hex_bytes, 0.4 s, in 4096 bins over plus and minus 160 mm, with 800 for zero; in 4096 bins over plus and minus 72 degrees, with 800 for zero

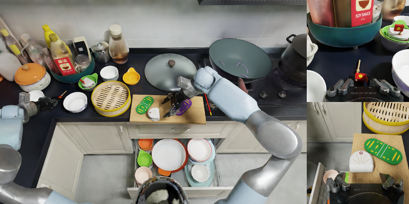R 52 820 526, -57 82 -2, -3 0 100, 82. L -553 878 651, 28 58 77, 94 -1 -34, 25. Camera 891, 0 82 58, 100 0 0

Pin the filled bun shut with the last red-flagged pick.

80080080080080080035E8EB804770800804802FFF
